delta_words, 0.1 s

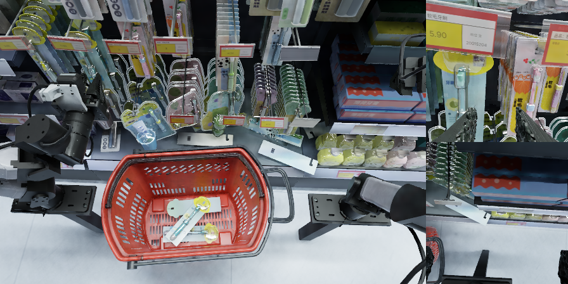R 428 486 381, 2 88 48, 100 -2 -1, 94. L -268 540 426, 8 -6 99, 99 -7 -8, 33. Camera 1222, 1 90 44, 100 -2 0

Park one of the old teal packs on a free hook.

L left 19 down 21 away 1 tipnear 1 ccw 1 tipleft 5 close 1
